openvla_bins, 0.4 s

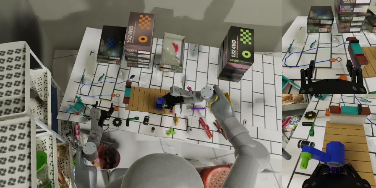R 104 47 1240, -88 16 44, 2 -93 38, 18. L -186 55 1175, 14 -78 61, 99 14 -4, 69. Camera 1236, 2 -38 -93

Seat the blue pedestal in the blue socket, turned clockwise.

128 129 129 127 139 152 16 128 128 128 128 128 128 255
